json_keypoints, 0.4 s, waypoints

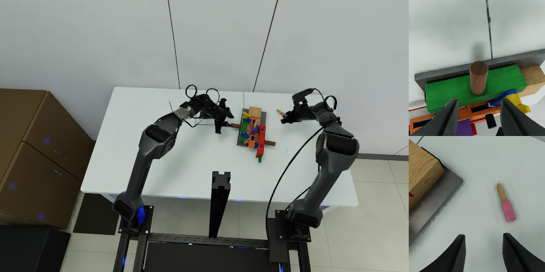R 468 -338 96, 48 26 -84, 48 -88 0, 35. L 429 -65 91, 11 -63 -77, 96 -14 25, 39. Camera -179 21 1016, 49 3 -87, 4 -100 -1
{"right": {"points": [410.4, -369.2, 196.2, 455.1, -314.3, 95.5, 481.2, -362.4, 95.7]}, "left": {"points": [415.9, 11.1, 182.3, 457.0, -69.2, 97.8, 400.5, -61.1, 83.2]}}

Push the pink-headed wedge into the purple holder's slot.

{"right": {"points": [449.0, -402.6, 180.4, 482.4, -344.0, 77.4, 515.9, -387.7, 78.1]}, "left": {"points": [416.0, 10.9, 182.2, 457.5, -69.3, 97.8, 400.3, -61.1, 82.9]}}
